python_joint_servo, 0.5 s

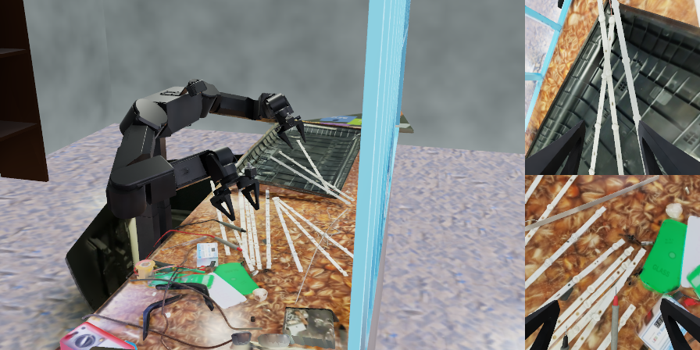R joints -52 62 58 -125 -43 -75 88, 410 -354 130, 53 -21 -82, -35 -94 1, 99. L joints 60 -56 -53 126 58 0 -89, 402 215 171, 53 -8 -84, -75 -52 -41, 52. Camera 937 -1674 759, -32 88 -34, 94 34 0
right.servo_j([-0.909, 1.077, 1.018, -2.177, -0.752, -1.318, 1.529])
right.gripper.move(0.099)
left.servo_j([1.053, -0.970, -0.917, 2.191, 1.007, -0.005, -1.559])
left.gripper.move(0.052)

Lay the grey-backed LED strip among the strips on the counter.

right.servo_j([-0.814, 1.284, 0.901, -2.195, -1.049, -1.359, 1.309])
left.servo_j([1.078, -0.903, -1.004, 1.956, 1.278, 0.144, -1.498])
left.gripper.move(0.031)
